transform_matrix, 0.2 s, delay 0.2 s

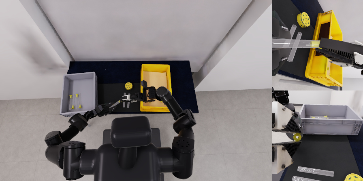R 451 76 170, 8 79 -61, 8 -62 -78, 23. L 425 145 120, 52 -76 -38, -85 -50 -16, 18. Camera 21 -29 1385, 39 -1 -92, -1 -100 1
right matrix: 0.994 0.079 0.077 0.451 -0.012 -0.616 0.787 0.076 0.109 -0.783 -0.612 0.170; gripper: 0.023
left matrix: 0.071 -0.853 0.518 0.425 -0.408 -0.498 -0.765 0.145 0.910 -0.157 -0.383 0.120; gripper: 0.018

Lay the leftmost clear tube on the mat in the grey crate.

right matrix: 0.994 0.079 0.074 0.449 -0.009 -0.618 0.786 0.076 0.107 -0.782 -0.614 0.168; gripper: 0.011
left matrix: 0.069 -0.855 0.513 0.423 -0.406 -0.494 -0.769 0.143 0.911 -0.156 -0.381 0.120; gripper: 0.006
